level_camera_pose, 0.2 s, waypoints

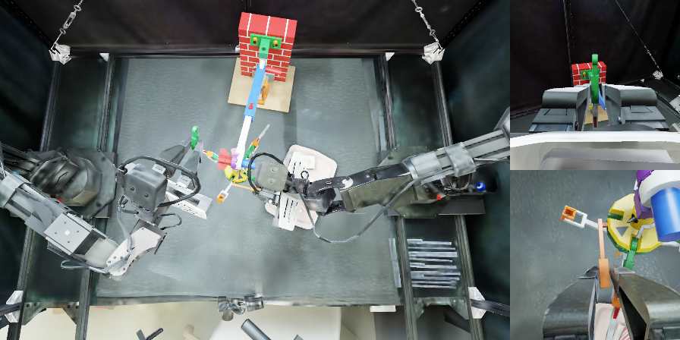R 13 661 114, -70 69 17, 23 0 97, 7. L -99 501 166, 41 15 90, 91 -1 -42, 7. Camera 877, 1 97 23, 100 -1 0
R503665279430569517523500597007 L475625291541515590591499458007

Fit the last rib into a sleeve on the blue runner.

R503665279430569517523500597000 L482631289545512589589499455000
